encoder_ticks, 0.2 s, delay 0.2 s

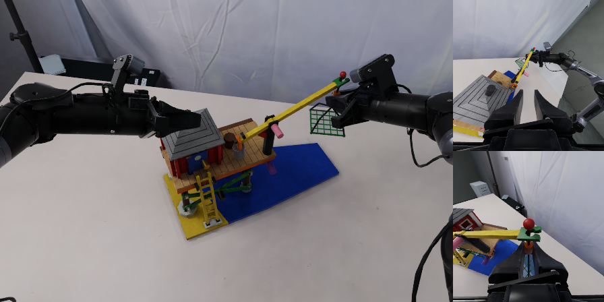R joints -5 118 -94 66 50 -89, 534 -191 234, 59 64 -49, 74 -68 -1, 13. L joints -8 89 -66 -76 53 55, 360 69 314, 42 -83 -36, -61 -55 57, 20. Camera -16 -55 734, 60 10 -79, 16 -99 0
1994,3392,978,2803,2621,1039,13,1954,3056,1296,1182,2646,2678,20

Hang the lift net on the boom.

1992,3401,994,2822,2608,1009,0,1954,3056,1296,1182,2646,2678,21
